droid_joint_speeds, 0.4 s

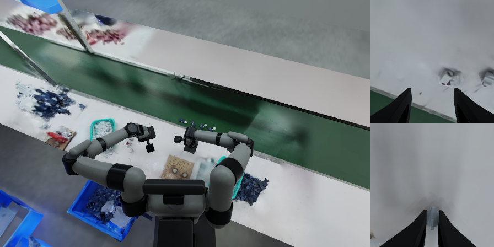R joints -53 26 -79 -97 44 70 -8, 361 -58 17, 1 0 -100, 94 -35 1, 12. L joints -59 64 -76 -111 -50 -18 -55, 411 208 101, 25 8 -97, -33 94 -1, 42. Camera -136 -44 1198, 50 2 -86, 0 -100 -2

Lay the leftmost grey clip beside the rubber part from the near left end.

[-0.05, 0.02, 0.00, -0.03, 0.05, 0.01, 0.01, 0.90, 0.00, 0.00, 0.00, 0.00, 0.00, 0.00, 0.00, 0.52]
